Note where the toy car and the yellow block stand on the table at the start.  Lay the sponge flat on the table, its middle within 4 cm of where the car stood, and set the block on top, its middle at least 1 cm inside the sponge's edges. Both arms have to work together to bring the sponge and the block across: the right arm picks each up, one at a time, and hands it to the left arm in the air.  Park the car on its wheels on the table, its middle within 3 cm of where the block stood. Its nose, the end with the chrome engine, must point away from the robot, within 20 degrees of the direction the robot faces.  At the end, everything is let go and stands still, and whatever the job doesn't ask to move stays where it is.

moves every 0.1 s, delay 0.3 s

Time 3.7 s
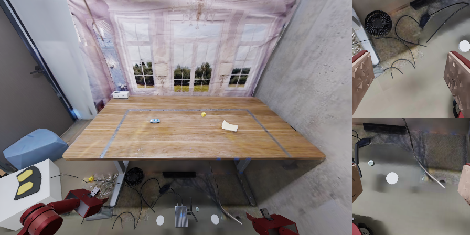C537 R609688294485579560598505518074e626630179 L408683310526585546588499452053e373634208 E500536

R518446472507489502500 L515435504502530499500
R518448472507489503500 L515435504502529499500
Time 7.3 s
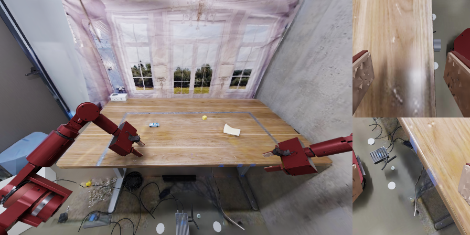C537 R608623327448582524542500591074e670542246 L462625341558581502504500400053e392596281 E500536

B518505498
B518505498
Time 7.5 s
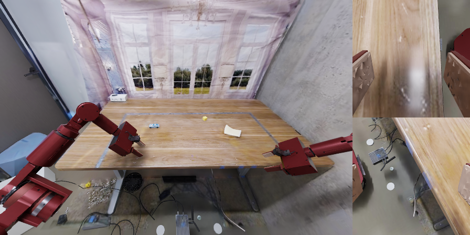C537 R608623327448582524542500591074e670542246 L462625341558581502504500400053e392596281 E500536

B518505498
B518505498
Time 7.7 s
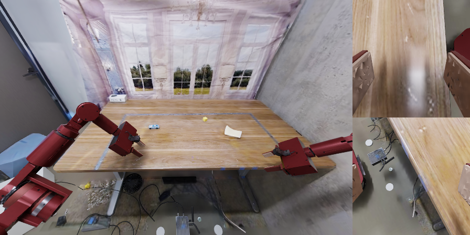C537 R608623327448582524542500591074e670542246 L462625341558581502504500400053e392596281 E500536

B518506498
B519506497
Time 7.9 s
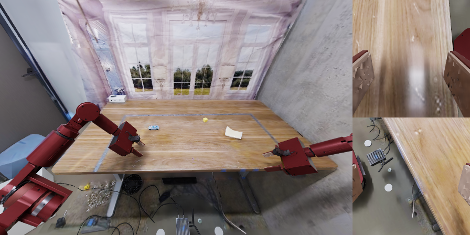C537 R608623327448582524542500591074e670542246 L462625341558581502504500400053e392596281 E500536

B519506497
B519505498
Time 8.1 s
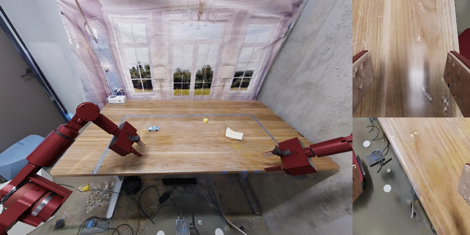C537 R608623327448582524542500591074e670542246 L462625341558581502504500400053e392596281 E500536

B518505498
B518505498
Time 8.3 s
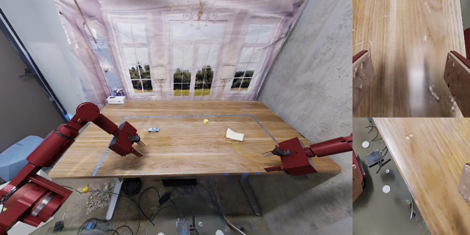C537 R608623327448582524542500591074e670542246 L462625341558581502504500400053e392596281 E500536

B518505498
B518505498
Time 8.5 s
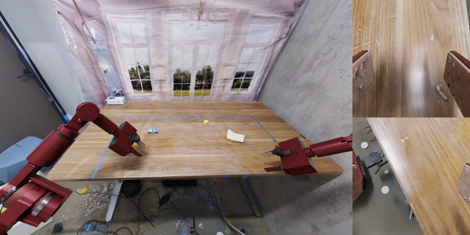C537 R608623327448582524542500591074e670542246 L462625341558581502504500400053e392596281 E500536

B518506498
B518506498
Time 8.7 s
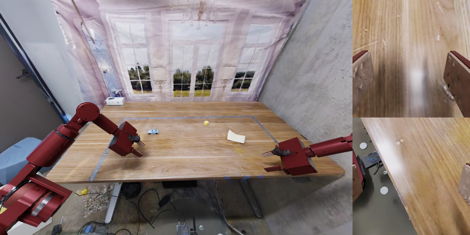C537 R608623327448582524542500591074e670542246 L462625341558581502504500400053e392596281 E500536

B518506498
B519505498
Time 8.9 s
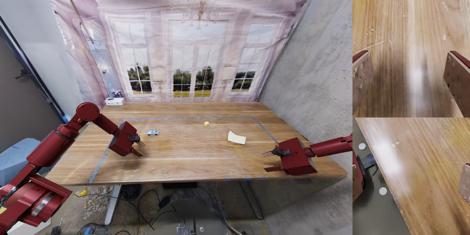C537 R608623327448582524542500591074e670542246 L462625341558581502504500400053e392596281 E500536

B519505498
B519505498
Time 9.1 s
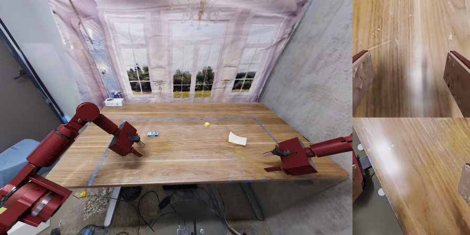C537 R608623327448582524542500591074e670542246 L462625341558581502504500400053e392596281 E500536

B518505498
B518505498
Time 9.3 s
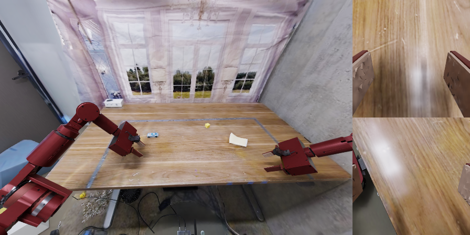C537 R608623327448582524542500591074e670542246 L462625341558581502504500400053e392596281 E500536

B518505498
B518506498
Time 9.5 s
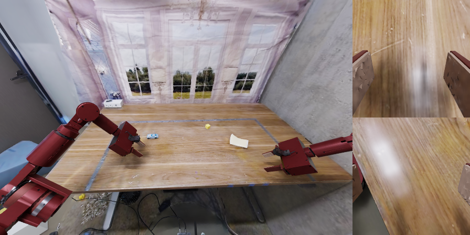C537 R608623327448582524542500591074e670542246 L462625341558581502504500400053e392596281 E500536

B518506498
B518506498
